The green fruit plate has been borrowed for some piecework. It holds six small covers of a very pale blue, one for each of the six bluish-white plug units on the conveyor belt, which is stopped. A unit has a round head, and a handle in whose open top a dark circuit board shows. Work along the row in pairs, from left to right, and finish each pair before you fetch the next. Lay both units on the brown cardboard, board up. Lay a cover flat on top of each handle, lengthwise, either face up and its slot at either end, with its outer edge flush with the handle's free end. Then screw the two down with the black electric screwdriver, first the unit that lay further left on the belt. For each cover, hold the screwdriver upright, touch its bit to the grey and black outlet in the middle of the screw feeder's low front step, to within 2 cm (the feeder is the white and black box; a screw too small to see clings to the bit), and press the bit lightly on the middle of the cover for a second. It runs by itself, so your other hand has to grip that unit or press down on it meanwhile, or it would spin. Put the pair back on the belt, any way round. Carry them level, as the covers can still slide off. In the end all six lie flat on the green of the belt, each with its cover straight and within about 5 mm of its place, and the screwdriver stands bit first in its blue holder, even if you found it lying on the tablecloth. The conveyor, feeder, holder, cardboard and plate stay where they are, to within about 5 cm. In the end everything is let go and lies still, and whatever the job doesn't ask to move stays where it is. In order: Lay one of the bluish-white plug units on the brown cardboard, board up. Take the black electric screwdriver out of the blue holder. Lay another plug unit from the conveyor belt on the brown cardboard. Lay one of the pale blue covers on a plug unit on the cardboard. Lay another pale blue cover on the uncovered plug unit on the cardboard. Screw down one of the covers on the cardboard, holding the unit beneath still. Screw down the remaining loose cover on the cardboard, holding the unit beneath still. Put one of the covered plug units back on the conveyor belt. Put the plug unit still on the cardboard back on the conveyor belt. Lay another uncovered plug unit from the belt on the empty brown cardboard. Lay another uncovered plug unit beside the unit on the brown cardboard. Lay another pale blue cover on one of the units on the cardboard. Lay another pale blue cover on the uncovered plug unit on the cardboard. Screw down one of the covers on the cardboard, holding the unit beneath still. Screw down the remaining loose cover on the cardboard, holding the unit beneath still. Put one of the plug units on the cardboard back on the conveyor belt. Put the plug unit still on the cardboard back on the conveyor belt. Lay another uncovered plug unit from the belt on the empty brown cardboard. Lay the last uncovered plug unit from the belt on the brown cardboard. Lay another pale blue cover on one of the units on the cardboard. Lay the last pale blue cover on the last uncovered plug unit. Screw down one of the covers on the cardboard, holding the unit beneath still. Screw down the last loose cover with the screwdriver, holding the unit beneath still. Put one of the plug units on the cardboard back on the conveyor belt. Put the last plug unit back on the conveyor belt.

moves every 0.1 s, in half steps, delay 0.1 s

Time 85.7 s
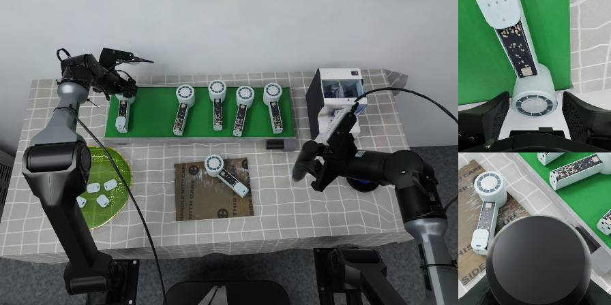C567 R545657316444573539558501581036 L423692384507592538402499522067

R500484508506504502490
R500484508506504502490
R500484508506504504490 L500500504
R500484508506504502490 L500500504
R500484508506504502490
R500484508506504504490
R500484508506504502490
R500484508506504502490
R500484508506504504490
R500484508506504502490
R500484508506504502490
R500484508506504504490
R500484508506504502490
R500484508506504502490
R500484508506504504490
R500484508506504502490
R500484508506504502490
R500484508506504504490
R500484508506504502490
R500484508506504502490
R500484508506504504490 L500476500
R500484508506504502490 L500450498
